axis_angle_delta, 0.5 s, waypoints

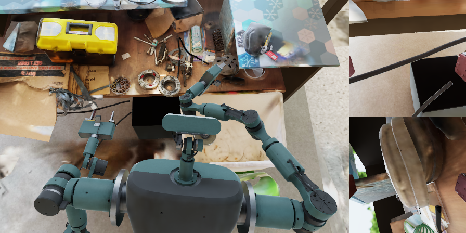R 627 -136 70, 75 -54 -37, -22 32 -92, 86. L 390 416 -30, 94 0 -34, 0 -100 1, 86. Camera -9 30 1100, 35 2 -94, 9 -100 1

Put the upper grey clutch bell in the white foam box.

right position: 2.3 -1.7 -1.3; rotation: -0.83 -0.08 0.55 0.3; gripper: 8.2
